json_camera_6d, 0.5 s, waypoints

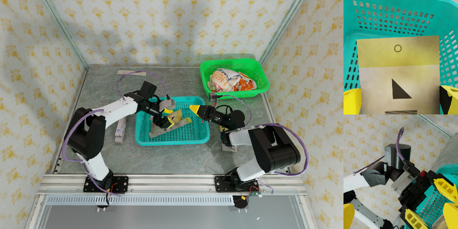R 94 -31 752, -92 -38 2, 4 -6 100, 92. L -3 15 844, 79 37 50, 8 74 -67, 73. Camera 855, 0 -50 -87
{"right": {"position": [0.094, -0.031, 0.752], "rotation": [0.383, -0.921, -0.068, 0.044, -0.056, 0.997], "gripper": 0.092}, "left": {"position": [-0.003, 0.015, 0.844], "rotation": [0.613, -0.564, -0.553, 0.076, 0.739, -0.670], "gripper": 0.073}}

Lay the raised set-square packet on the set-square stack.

{"right": {"position": [0.090, -0.032, 0.759], "rotation": [0.364, -0.928, -0.073, 0.057, -0.056, 0.997], "gripper": 0.092}, "left": {"position": [-0.007, -0.039, 0.791], "rotation": [0.244, -0.826, -0.508, 0.134, 0.548, -0.826], "gripper": 0.068}}
